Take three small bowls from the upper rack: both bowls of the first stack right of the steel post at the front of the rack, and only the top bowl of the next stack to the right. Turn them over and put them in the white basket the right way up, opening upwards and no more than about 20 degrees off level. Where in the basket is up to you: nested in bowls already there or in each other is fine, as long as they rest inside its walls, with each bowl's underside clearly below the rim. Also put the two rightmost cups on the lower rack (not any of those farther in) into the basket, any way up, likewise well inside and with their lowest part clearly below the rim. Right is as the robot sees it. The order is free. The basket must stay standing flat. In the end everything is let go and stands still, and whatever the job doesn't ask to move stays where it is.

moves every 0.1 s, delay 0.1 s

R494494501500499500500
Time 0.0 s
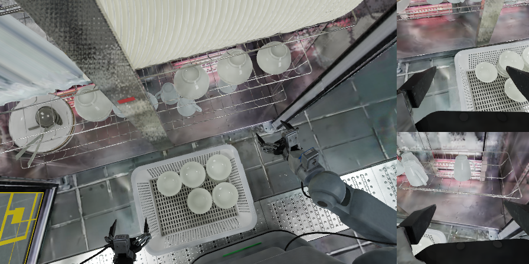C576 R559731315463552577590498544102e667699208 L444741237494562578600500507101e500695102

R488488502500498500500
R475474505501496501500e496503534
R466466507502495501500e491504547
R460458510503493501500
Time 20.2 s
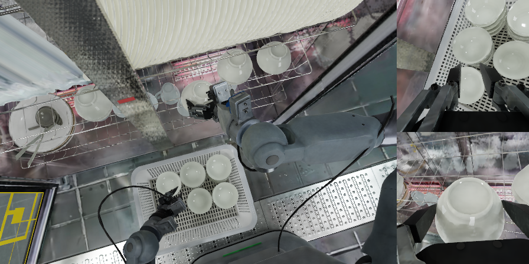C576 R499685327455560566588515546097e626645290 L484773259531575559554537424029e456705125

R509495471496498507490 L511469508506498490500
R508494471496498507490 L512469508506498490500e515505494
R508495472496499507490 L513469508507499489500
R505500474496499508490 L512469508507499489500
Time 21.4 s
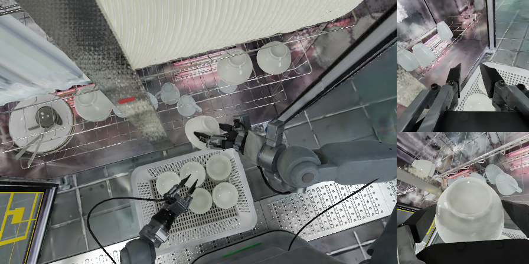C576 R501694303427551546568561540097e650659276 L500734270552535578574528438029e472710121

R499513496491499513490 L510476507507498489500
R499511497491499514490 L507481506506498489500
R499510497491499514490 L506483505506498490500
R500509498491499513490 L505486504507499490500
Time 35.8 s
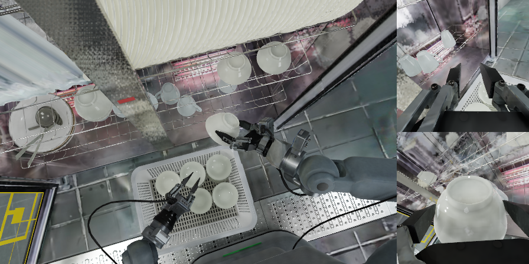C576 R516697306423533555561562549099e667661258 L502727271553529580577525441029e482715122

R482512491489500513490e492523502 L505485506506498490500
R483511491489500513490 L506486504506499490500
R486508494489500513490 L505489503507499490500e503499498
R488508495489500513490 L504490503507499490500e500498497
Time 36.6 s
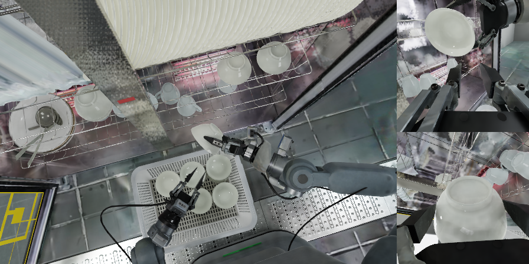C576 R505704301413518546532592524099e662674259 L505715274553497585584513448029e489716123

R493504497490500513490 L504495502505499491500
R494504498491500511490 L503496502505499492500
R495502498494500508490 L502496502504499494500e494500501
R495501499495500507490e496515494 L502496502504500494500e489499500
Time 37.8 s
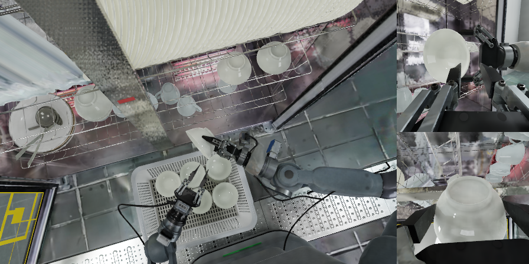C576 R500707299410502543502600500099e657687256 L507710276546473584588500452029e486717124

R499497499
R500498499
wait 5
L502498504
L504497508501501500500
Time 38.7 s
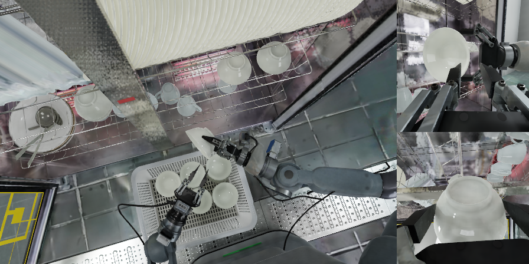C576 R500707299410502543502600500099e657687256 L507710276547473584588500452029e486717124

L507494514
L509494518e490508515
L508493516e489506513
L508495512
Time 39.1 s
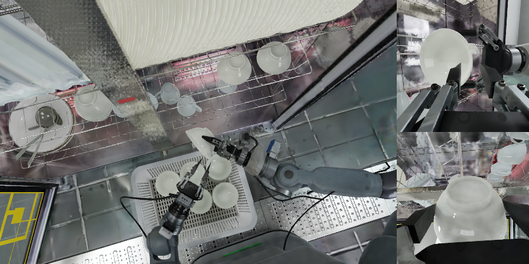C576 R500707299410502543502600500099e657687256 L510708282547472584587500451029e484720128

L507496509
L505497508
L504498505e493502505
L502498504e491500504
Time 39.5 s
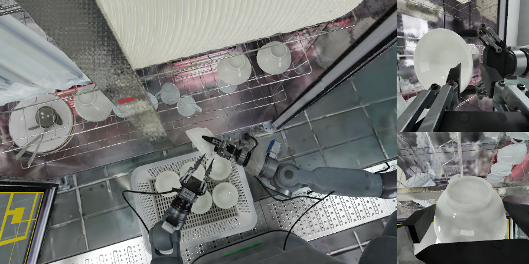C576 R500707299410502543502600500099e657687256 L512706285547472584587501451029e483721131

L502499501500501500470
R499500500 L501499500500501500470
L500501500500501500481
hold
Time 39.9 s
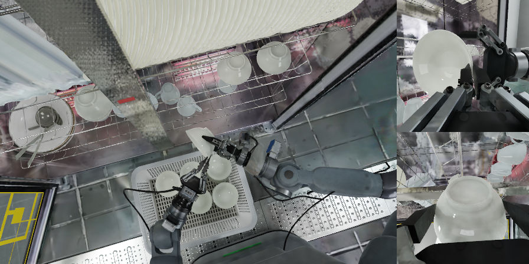C576 R500707299410501543502600500099e657687256 L512706286548471583587500450004e480721132

L499501500
R499500499
R498500499500500500514 L499501499
R499500499
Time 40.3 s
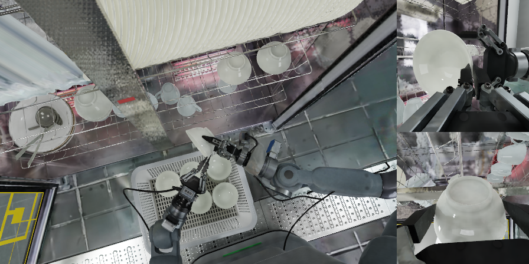C576 R500707299410502543502600500099e657687256 L512706286548471583587500450004e480721132

R503500500 L496501496
R508501503 L493499493
R516501507 L486505488498500503500
R522502510 L482510485496500506500e482485484
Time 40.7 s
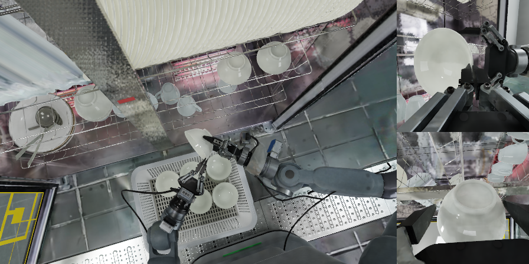C576 R502706299410501543501600501101e658686255 L510707284549473583586501450003e478720131

R522506513501501498477 L481518484493501510498
R519509514502501496477 L484523486492501513498
R511515516506501493483 L484526486491502514498
R505518517509501491495 L484526487491502514498
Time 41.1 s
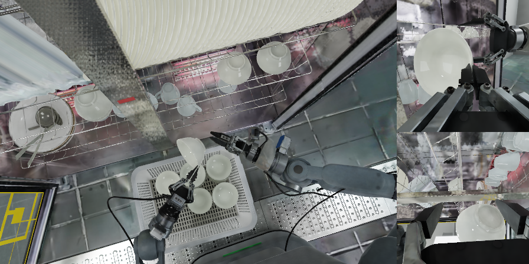C576 R509708303410503543505600503081e663681254 L503717278553490584585508448003e470713125

R500523518509501489500 L484527487491502515498
R498524518510501488500 L485526487491501514498
R497524519511501488500 L484526487491501514498
R497524519510501488500e491509505 L484526487491502514498
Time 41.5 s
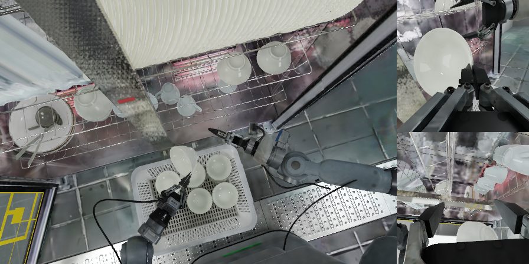C576 R508715309411510544519597517078e661681256 L497730273555513583581518444003e462706121

R497524518510501489500e491509505 L484526487491502514498
R498523518510501489500 L485526487491502514498e489487496
R499524518510501488500 L486527487491502514498e490489497
R498521518511501488500 L485526488491502514498
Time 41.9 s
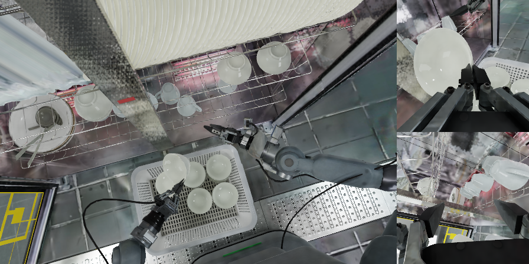C576 R506724315413518546535588531078e657684259 L490743268552536578574526439003e455700119

R498520516511501489500 L485526487491502514498
R498518514510501489500 L486526487491502514498
R499517513510501488500 L487526488491501514498
R499514512511501489500 L488525489491502514498
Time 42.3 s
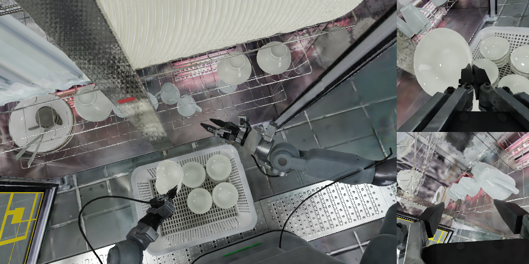C576 R504732320417524550548576544078e653685262 L482756262543556570567532433003e450695119

R499512511511501489500e492505505 L490522489491502513498
R498512510510501489500 L490519491491502513498
R496508509509501490500 L493516493491503514498
R496507508509501489500 L494514495491503514498
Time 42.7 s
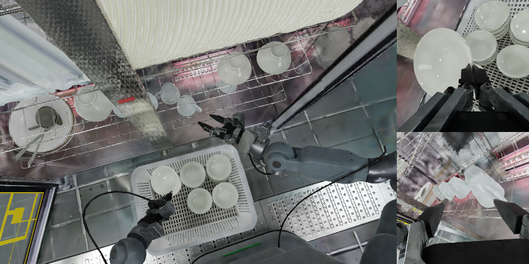C576 R503736323421529555559560554078e649686265 L476767257531574560558535427003e443692123

R496505508510501489500 L496510497492503514498
R495504506510500490500 L497509497492503514498
R495505505510500490500 L499507498492502512498
R496505507510501489500 L500506499493502511498
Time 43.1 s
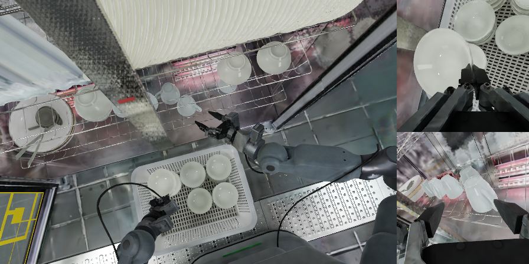C576 R500738325426532559567542561078e645687269 L472774254516586548549535420003e437691130

R497505506510501489500 L502505501496502507498e501513514
R496504506510500490500 L504506502498502503498e507515506
R497505506509500490500 L504507503
R498504506508501491500e489505504 L502507503
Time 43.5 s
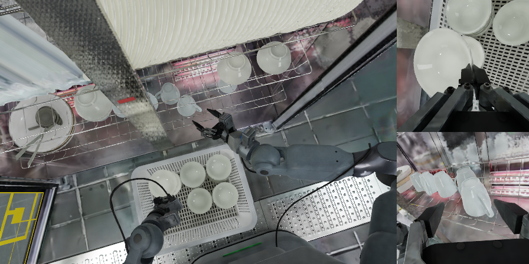C576 R498740327431534564572522566078e640687272 L472777253509590542544534417003e436695135

R498503505506501493500e492506501 L503505502
R499504504505501494500 L503504502e514513496
R500504504506501494500 L502504503e517515496
R499504504506500494500 L503505501
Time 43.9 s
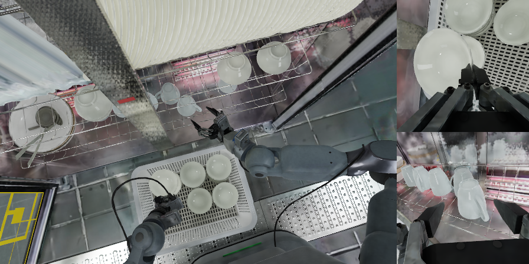C576 R497741329435534568574508567078e637689273 L473779254509590542543535417003e439698135

R499503504505500495500 L501504501
R500502504504501496500 L502503501
R500502502502501497500 L502502501e511508497
R500501502 L502500502e510508497
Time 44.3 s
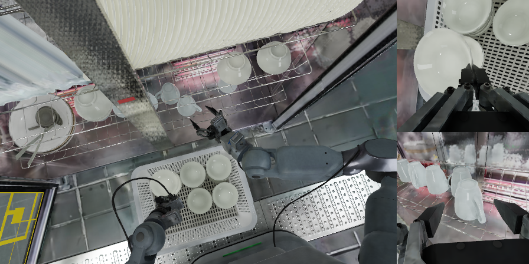C576 R496742329437534570575499567078e634689274 L473781254509590542544534417003e441701135

R501501502 L502499501
R502501502
R502501501
R502501501
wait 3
R497501505 L501505500
R494502509 L501511500
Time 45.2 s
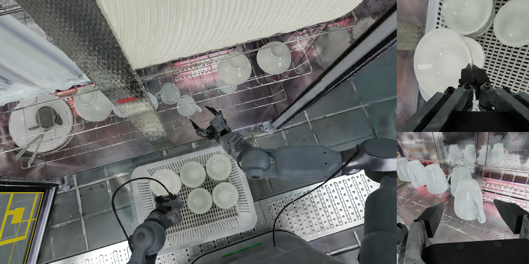C576 R496742330438534571575498566078e633689275 L473781254509590542544535417003e444703134

R486504515499500500500 L500523500
R481505520 L500530501e520517499
R480504523499500499500 L500532501e522518500
R482506522 L501531500
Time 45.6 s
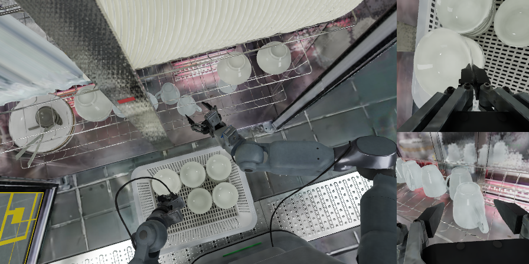C576 R491744336438536570575499566078e628690277 L474789255509590543543535417003e448707134

R486505518 L500526500
R489506513499500499500 L501521501
R492505510 L500514502
R492502508e492505499 L500511501e510507501
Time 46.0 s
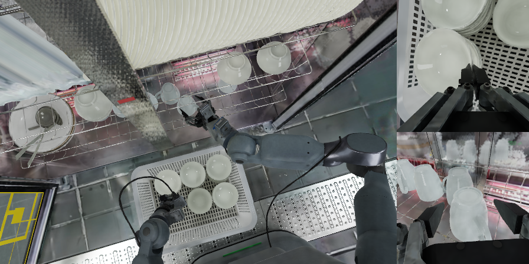C576 R486746342439537570575498566078e622691279 L475799255509590542544534417003e453710135

R495502505e495505498 L500507501e511507500
R496503502 L501506500
R497502500499500500460 L499504499
R498501499499499500460 L500503499
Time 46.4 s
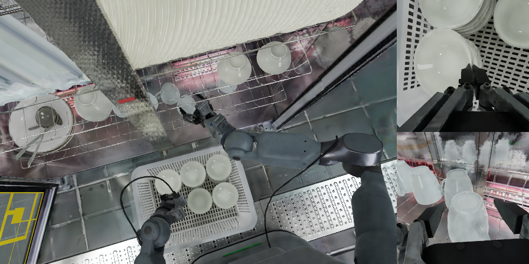C576 R484747345439537570575498566073e620692279 L475801255509590543544535417003e456712135

R498501499500499500460 L500502499500501501520
R499501499500500500460 L500502500500501501520
R499501499500500500460 L500501500500500500516e506503499
R499501499500500500460 L499501500500500500505e507503499
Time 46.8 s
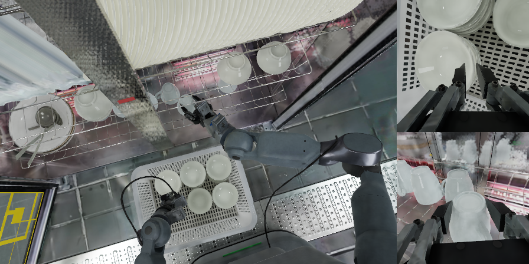C576 R484747345439537570575499566053e620692279 L475801255509590543543535417019e456713135

R500496498501500501490 L499497497
R501491496502500502490 L500492496
R505480493505500505490 L499480496500499499500
R509472491508500507490 L499471496
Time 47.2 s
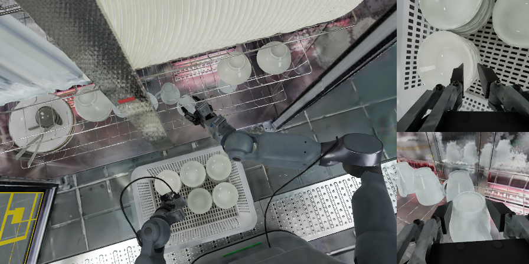C576 R484745344438534571575499566053e621692278 L475799255509590542544535417021e456712134

R513472485508500508490 L498465496
R514473480508499508490 L499463496500499499500e502496492
R516479475506497506490 L494465495500498498540e505497491
R517485472505496505490e527500486 L490467496500497498540
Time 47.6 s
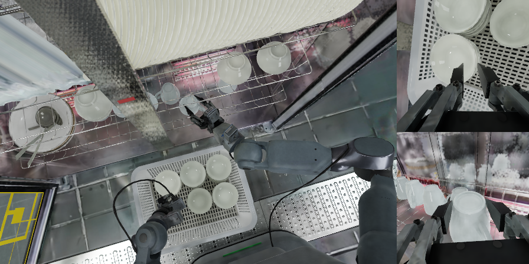C576 R490734338435520573575498567053e629692275 L474786253510590542545533417026e455709131

R516491469502494502490e528497486 L480474494500495496540
R515495466499492499490 L473478493500493494540
R512495467500492499490 L467483490498491494539e509499491
R508498466500491499490 L465484491498491494526e508501494
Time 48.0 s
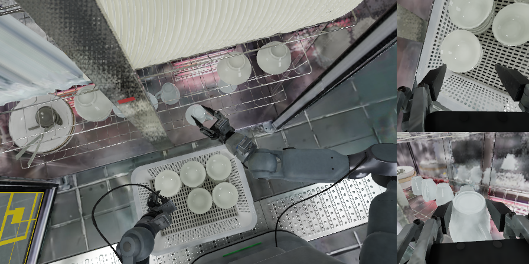C576 R497731326429517568569497573053e639690271 L467776250514590542554529421082e455707128

R499504465499491498490 L465484492499491493511
R493507467499493498490 L464486490499491494500
R486509466499493499490e498509495 L464486490498491494500
R484511466499493499490e496511495 L464486490498491493500
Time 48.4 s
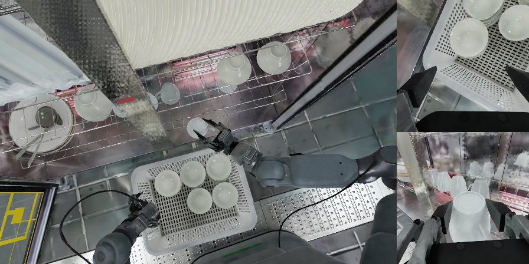C576 R496734313422520560560496580053e644688269 L456769247519589542566521428100e456706126

R484511467499493499490 L463485490499491494500e486486496
R484510467499493499490 L463485491499491494500e483482495
R484511467499493498490 L463487488497491494500
R484511467499493498490 L464487488497490493500
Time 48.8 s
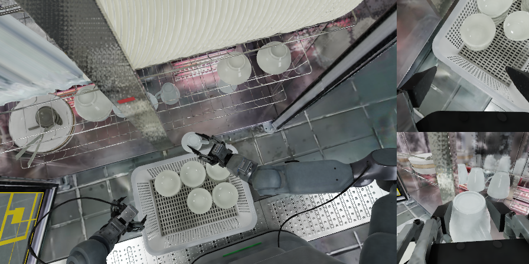C576 R490739300418523552553496585053e641692268 L443763244523587543576512436100e451701125

R483510467499492499490 L465486490498491493500e485482496
R484511466499492499490 L466486492499492494500e481477495
R485512468499493498490 L472492490498493497500
R485512468499493498490e490513496 L482496492499495497500
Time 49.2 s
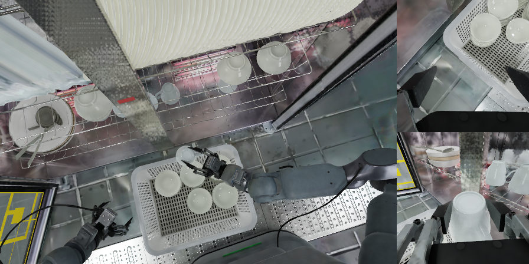C576 R484744287414526543543496590053e638695268 L431757241526586544583503445100e445695124

R484511468499493499490e490514495 L492498495e491484495
R484512469499494499490 L495500497e489480494
R484512469499493499490 L497503496
R484512467499493498490 L499502497
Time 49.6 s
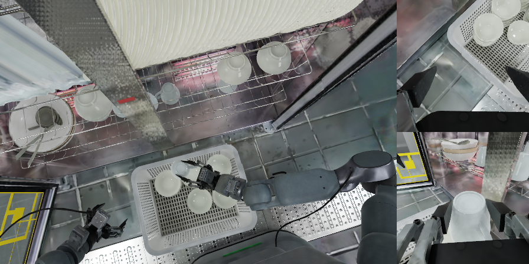C576 R478750274411529534535496594053e633699267 L428756240527585545585501447100e442690123

R485512469499493498490 L499501498
R485511468499493499490 L499501498e494487497
R485513469499493499490 Le492485496
R485513467499493498490 L498501498
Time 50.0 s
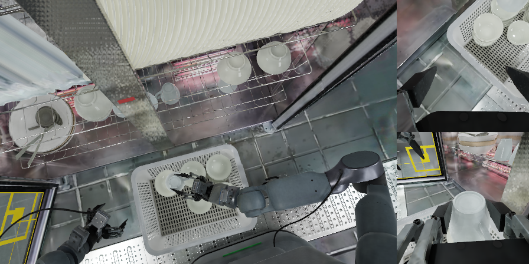C576 R472755261408532525525497597053e627703267 L428756240527585545585501447100e441688122

R485512468500493498490
R484511468499493499490e485513494
R484513468499493499490e484514493 Le494489498
R485512469499494498490 Le493488498
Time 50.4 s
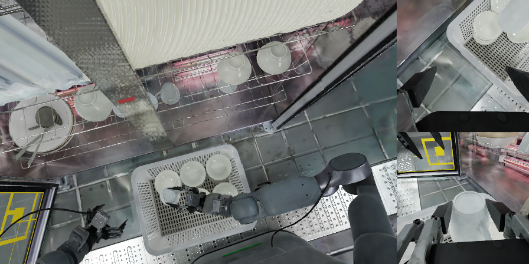C576 R467760248407534515515498599053e621707266 L428756240527585545585501447100e440687122

R485515470499494498490
R486517470499494499490
R489517476500495499490
R493524485500497499490
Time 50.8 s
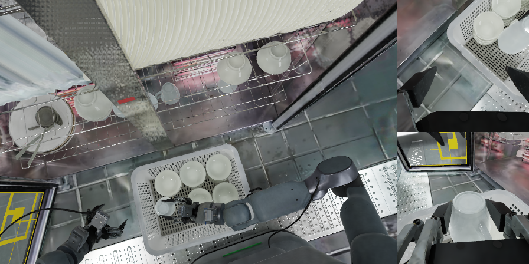C576 R461767236407537507507498600053e614711264 L428756240527585544585501447100e439684121

R495531491500498500490
R498533494 Le496492499
R499534498 Le496492499
R499535499
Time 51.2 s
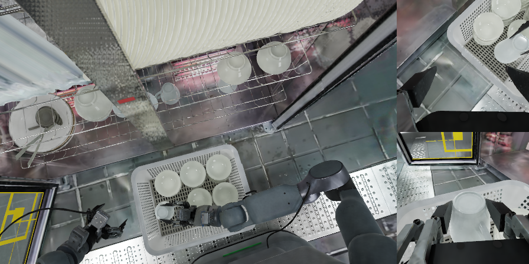C576 R459778232407537505504498600053e610714261 L428756240527585545585501447100e438683121

R500533500e496512485
R500532500e496512484
R499530501
R499520502
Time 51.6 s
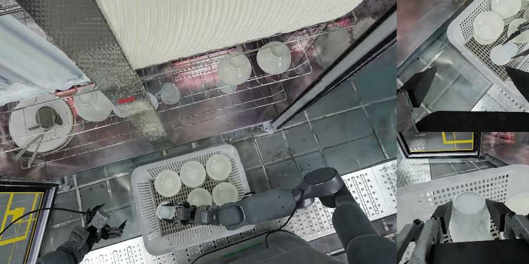C576 R459791232407537505504499600053e607718256 L428756240527585544585501447100e438682121

R500515501
R499512500
R499513498 Le496493499
R500512499 Le496492499
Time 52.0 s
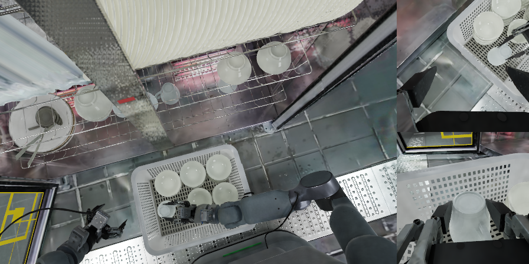C576 R459798233407538505505498600053e605720254 L428756240527585545585501447100e438682121

R499510499
R499509499e499506490
R499509498e500506490
R499507499
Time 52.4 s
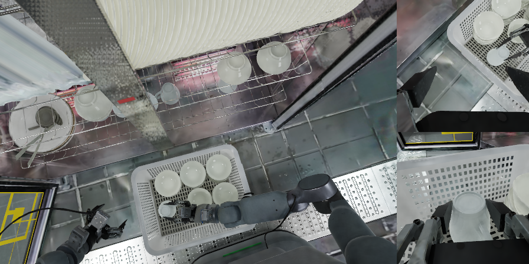C576 R460803232408538505504498600053e604722251 L428756240527586544585501447100e437680121

R498504500
R498503500
R498504500
R498504499 Le496493500
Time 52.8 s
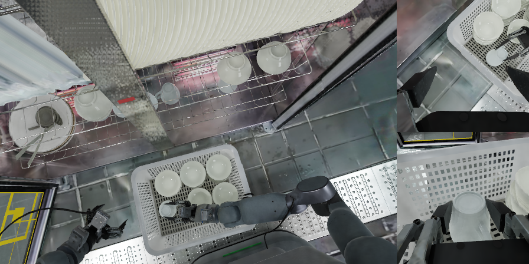C576 R460805233408538505505498600053e603723249 L428756240527585544585501447100e437680121

R498503499 Le496492500
R498502499
hold
Re503502495
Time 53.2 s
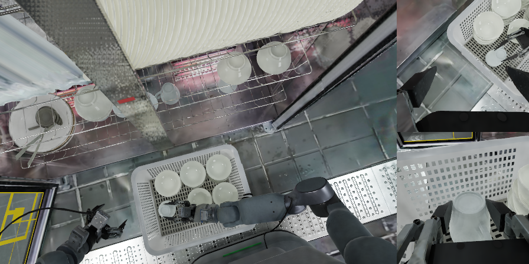C576 R459806232407537505505498600053e602724249 L428756240527586544585501447100e436678121

Re503502495
hold
hold
hold
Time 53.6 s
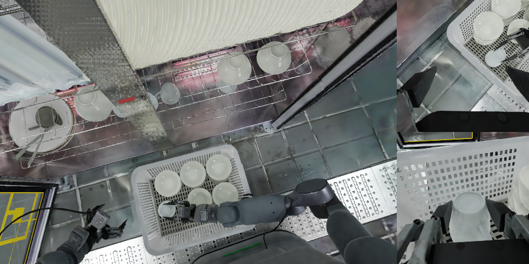C576 R459806232407537505505498600053e602724248 L428756240527585544585501447100e436678121

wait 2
R501501500500500499525
R501501500500500499525
R501501500500500500523
R498499499500499501508
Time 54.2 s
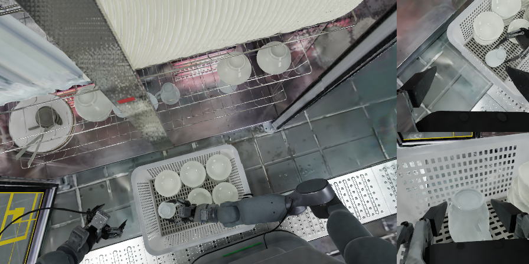C576 R460807233408538505505498600073e603724248 L428756240527585544585501447100e436678121

R500493499
R502486499
R509471501
R514461501
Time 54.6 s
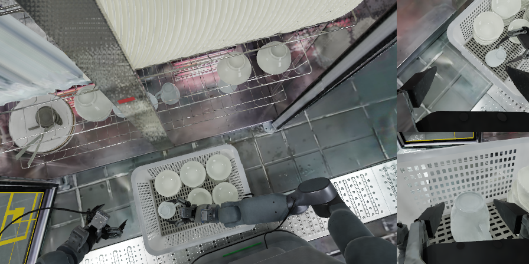C576 R461804232408538504504498600078e606723249 L428756240527585544585501447100e436678121

R519453506500502501500e538488509
R522449510499503502500e541486506
R527452521499505502500
R529456529500507502500
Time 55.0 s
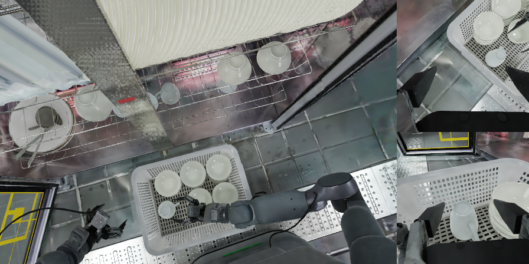C576 R470788236408538507507498600078e620717253 L428756240527585544585501447100e436678121

R530457535501508502500
R530459535500508502500
R530459535500508502500
R531459536501508501500
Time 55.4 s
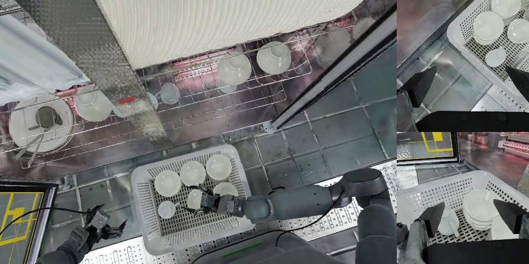C576 R483773250409537518518498598078e636708255 L428756240527585544585501447100e436678121

R531460536501508501500
R530459536500508502500e535475493
R531460536500508502500e534474491
R532461535500508501500
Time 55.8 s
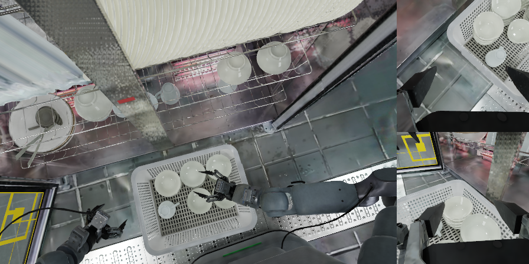C576 R496759265411536528530498595078e650697254 L428756240527585544585501447100e436678121

R532461534501508501500
R531460536501508502500
R530463536501508502500
R529465536501508501500
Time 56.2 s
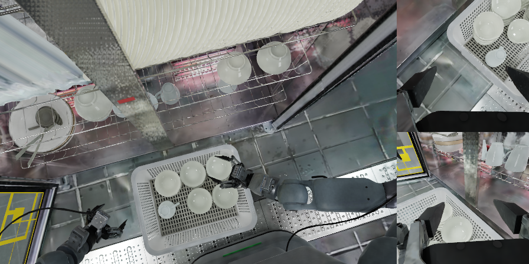C576 R510745280415536539541498591078e661685252 L428756240527585544585501447100e436678121

R524475534501508501500
R519484533501508501500
R511493521501505501500
R511497524501505501500
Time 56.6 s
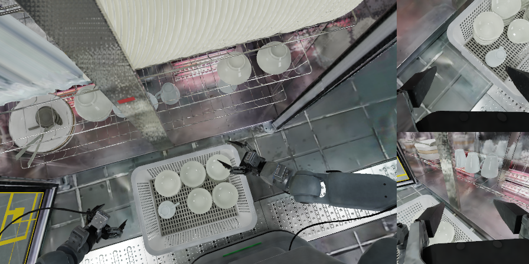C576 R519737292419535548550498587078e667677250 L428756240527585544585501447100e436678121

R513502530501506501500
R517503537501508500500
R517503537501508500500
R516502537501508501500e500504497
